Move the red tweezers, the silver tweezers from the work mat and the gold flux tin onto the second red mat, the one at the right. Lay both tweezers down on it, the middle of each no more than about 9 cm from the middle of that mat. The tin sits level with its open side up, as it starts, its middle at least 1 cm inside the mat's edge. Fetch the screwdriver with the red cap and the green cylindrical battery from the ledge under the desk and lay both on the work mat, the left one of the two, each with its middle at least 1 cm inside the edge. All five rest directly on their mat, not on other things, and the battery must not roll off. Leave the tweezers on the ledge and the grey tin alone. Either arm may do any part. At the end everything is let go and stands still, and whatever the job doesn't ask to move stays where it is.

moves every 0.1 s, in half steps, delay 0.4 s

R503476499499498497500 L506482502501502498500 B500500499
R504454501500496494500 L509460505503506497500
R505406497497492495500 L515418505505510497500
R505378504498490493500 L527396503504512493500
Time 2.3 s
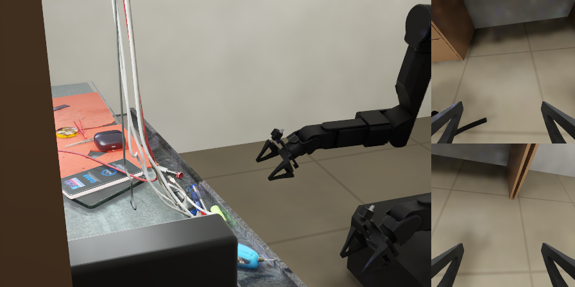C525 R537734717418554482469484594100e646710760 L583735588423553464466513593099e696711620

R499352504498492499500 L529378501503514497500
R497346497497492501500 L529374501503514499500
R504354487497490497500 L529374501501512496500
R506360487499492497500 L527374503501510496500
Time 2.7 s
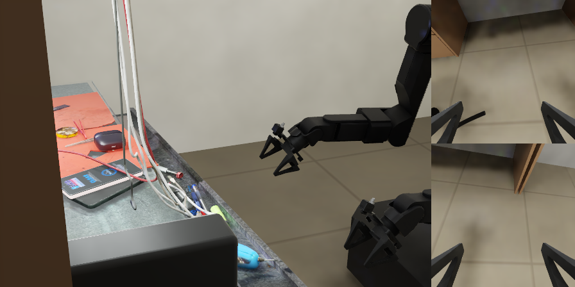C525 R541727716425562479463487592100e645709762 L586728590426561472473511596099e697710618

R508358484498494499500 L521366501498510499500
R511362479499494497500 L522370503498510499500
R514366471501494498500 L524374504499510497500
R516368463500492500500e328304666 L524376504499510497500e491406356
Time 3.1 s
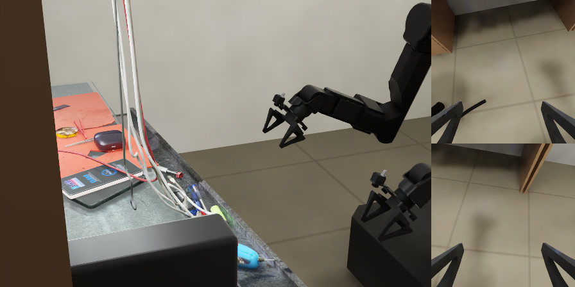C525 R543700714432569474456491589100e633705763 L594707593431570484485507599099e698707609

R522380478518488502500 L525376502499508497500e514332289
R524384472519490500500 L538388500483514488500
R534390444511488497500e385262510 L533388515489516490500
R534396448511490497500 L530394525494516492500e489312399
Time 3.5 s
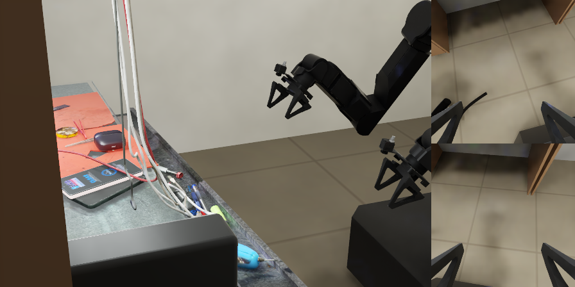C525 R547676707439573468454500589100e613687769 L599685595433574495491499600099e694695593

R530398453511494497500 L534392511490510492500
R532404449509496497500e463316448 L535392509490508491500
R533402439511496499500 L532398519495512490500e504338470
R533402433511496499500 L532396506490508492500
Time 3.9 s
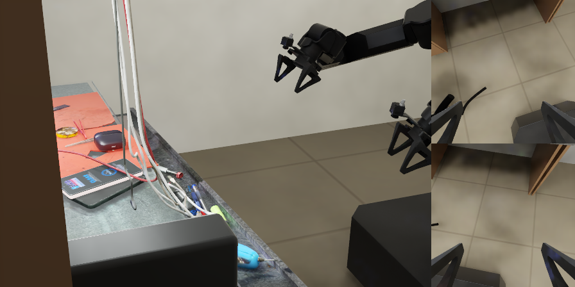C525 R551653699443577471451496587100e587640782 L606664596441581498500502600099e694660563

R533410431508496494500 L529406501489502494500
R525404437508500496500 L523420508494504494500e517388506
R514428456504502499500e521400448 L514458502495502496500
R504456474504502501500 L503484492
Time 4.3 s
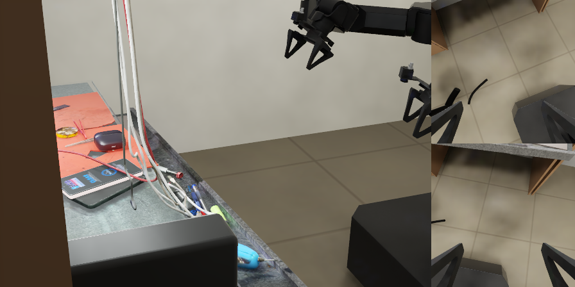C525 R559634688447581474449494586100e581606772 L613643598448585499506505600099e695628554

R503482491 L500506500
R501492492503504497500 L500504500e509476503
R506492487e513464485 L502504501e511470504
R506486489e518458489 L504494495
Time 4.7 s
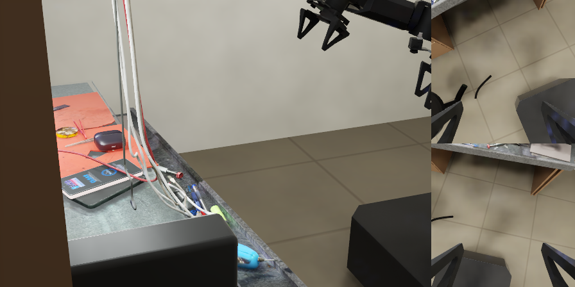C525 R563618678447581475448492585100e583586761 L616632599449586497508508599099e698611554

R502476494502500501500
R503486492
R503492491e515470488 Le509474505
R504492493e515472492 Le507474504
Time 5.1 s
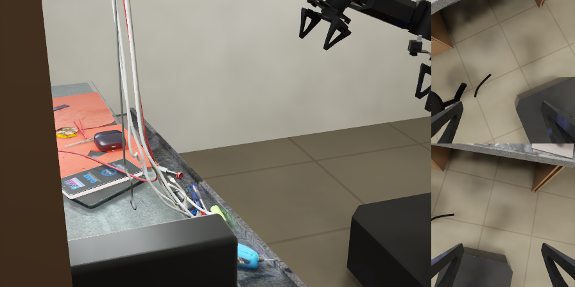C525 R564618677449583477448492585100e585582758 L616633599450587497508508599099e699609554

R500486500 L502498494
R498496499
hold
hold
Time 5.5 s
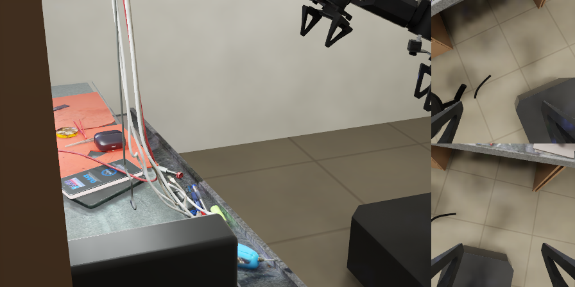C525 R565616675450583477448492585100e587578758 L616633600450587497508508599099e700607555

hold
B505500500
B510500500
B515500500
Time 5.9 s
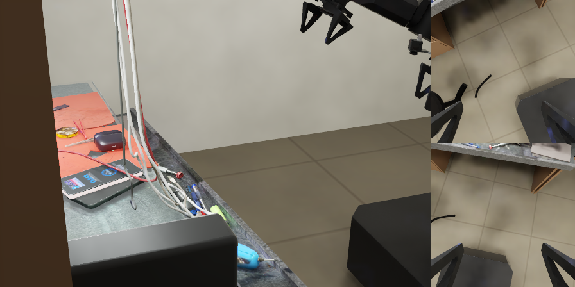C525 R564615675450583477449492585100e588576757 L616633599450587497508508599099e700606555

B518500500
B520500500
B520500500
B520501500
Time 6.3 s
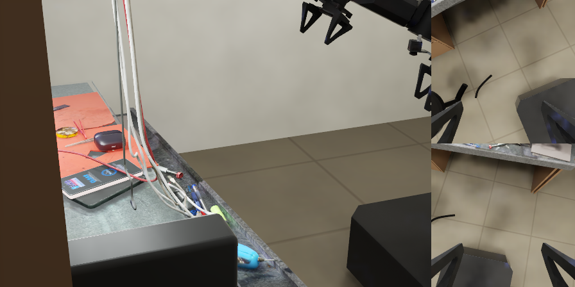C525 R563615675450583477449492585100e586576757 L615633599450587497508508599099e699606555

B520501500
B520501500
B521501500
B521501500
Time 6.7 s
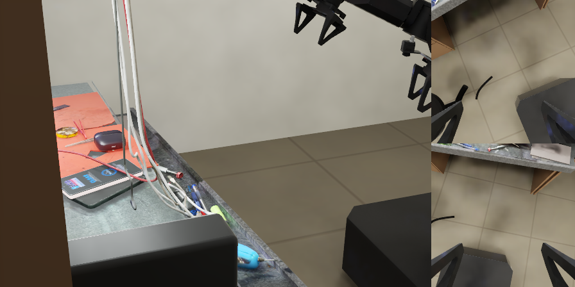C525 R559615673450584478449492585100e582576755 L611633597450587497508508599099e695606553

B521501500
B521501500
B520501500
B520501500
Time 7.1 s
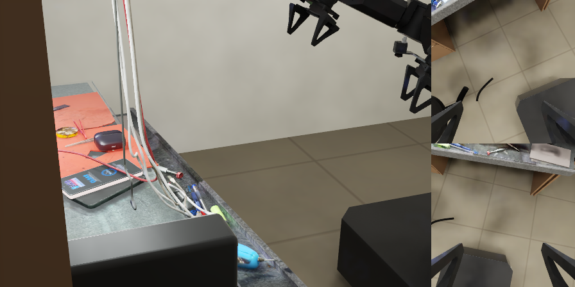C525 R555615672450584478449492585100e578576754 L606633596450587497508508599099e691606552

B520501500
B520501500
B520501500
B520501500
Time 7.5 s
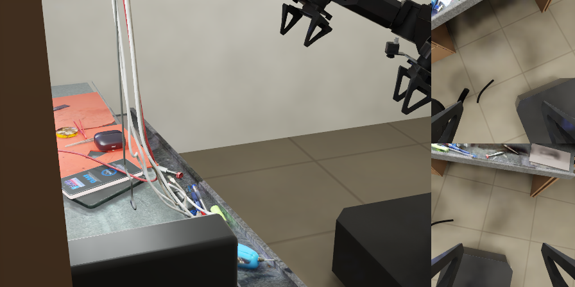C525 R550615670450584478449492585100e573576752 L602633594450587497508508599099e686606550

B520501500
B520502500
B520502500
B520502500
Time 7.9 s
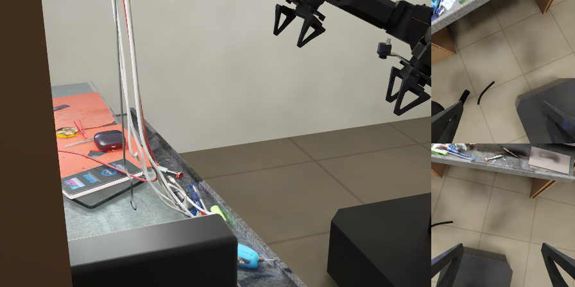C525 R545615669450584478449492585100e568576751 L597633593450587497508508599099e681606548

B521501500
B521501500
B521501500
B520501500
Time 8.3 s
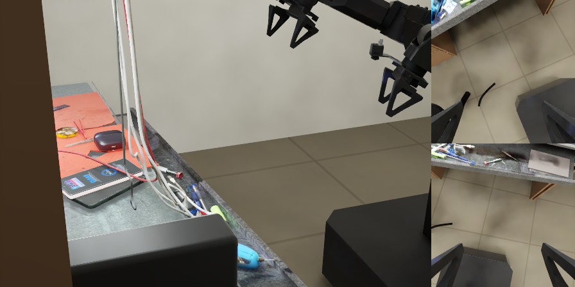C525 R540615667450584478449492585100e563576749 L592633591450587497508508599099e676606547

B520501500
B520501500
B520501500
B520501500
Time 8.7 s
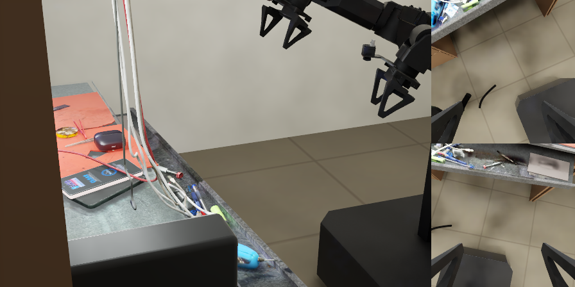C525 R535615665450584478449492585100e558576747 L587633589450587497508508599099e671606545

B520501500
B520502500
B520502500
B521502500
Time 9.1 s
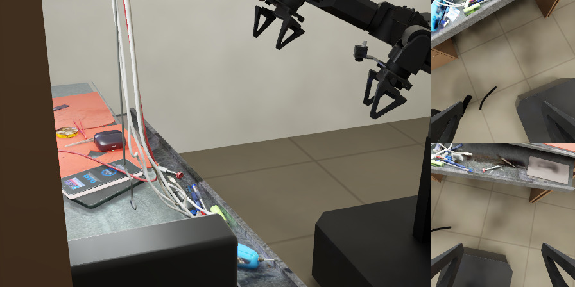C525 R531615664450583478449492585100e554576746 L583633588450587497508508599099e667606543

B521501500
B521501500
B520501500
B520501500
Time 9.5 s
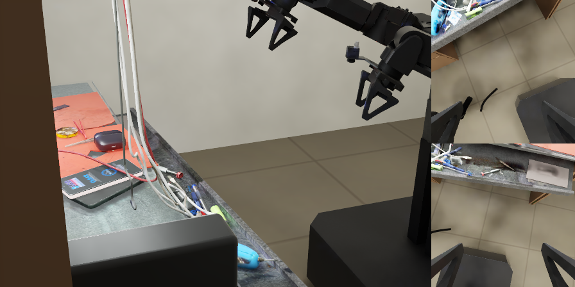C525 R526615662450583478449492585100e549576744 L578633586450587497508508599099e662606542

B520501500
B520501500
B520501500
B520501500
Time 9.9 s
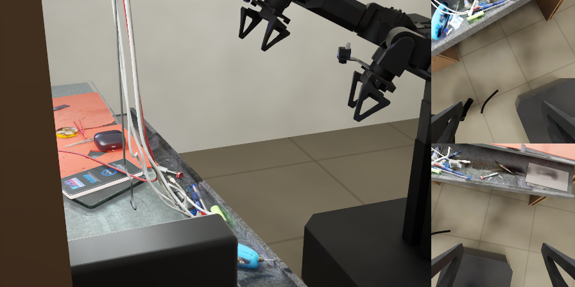C525 R522615660450583478449492585100e545576742 L573633584450587497508508599099e658606540

B520501500
B520501500
B521502500
B521502500
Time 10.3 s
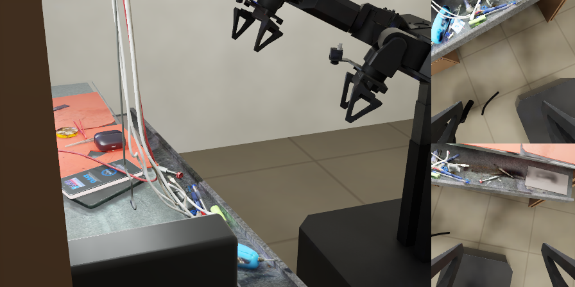C525 R517615659450583478449492585100e540576741 L569633583450587497508508599099e653606538

B521502500
B521501500
B520501500
B520501500
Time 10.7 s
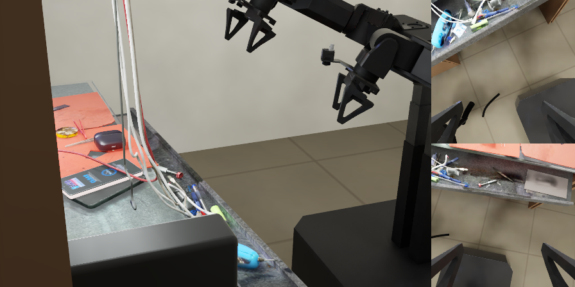C525 R512615657450583478449492585100e536576739 L564633581450587497508508599099e648606537

B520501500
B520501500
B520501500
B520501500
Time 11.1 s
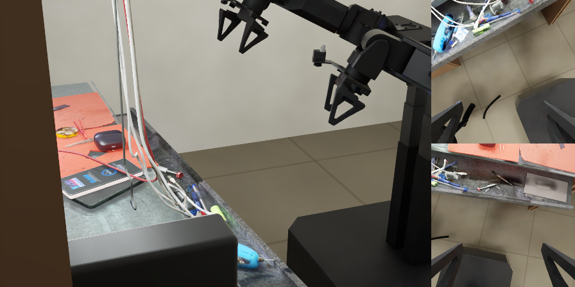C525 R508615655450583478449492585100e531576737 L559633579450587497508508599099e644606535

B520501500
B520501500
B520502500
B520502500
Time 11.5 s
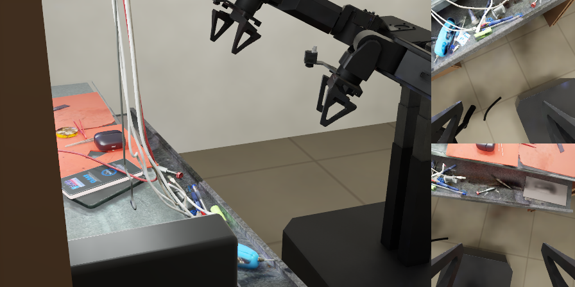C525 R503615654450583478449492585100e526576736 L555633578450587497508508599099e639606533

B521502500
B521501500
B521501500
B521501500
